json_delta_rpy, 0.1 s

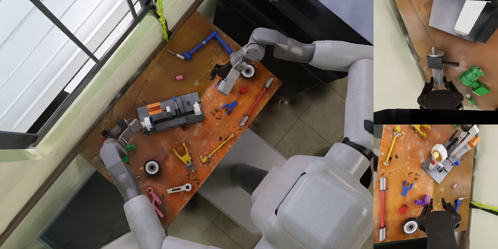R 426 -199 109, 19 47 -87, 95 15 28, 28. L 625 232 32, 37 -8 -93, -90 20 -38, 30. Camera 368 78 1330, 3 -6 -100, -78 -62 1

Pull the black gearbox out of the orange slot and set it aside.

{"right": {"position": {"x": 3.7, "y": -8.5, "z": -2.4}, "rotation": {"roll": -2.2, "pitch": -1.1, "yaw": 3.0}, "grip": 0.38}, "left": {"grip": 0.00}}
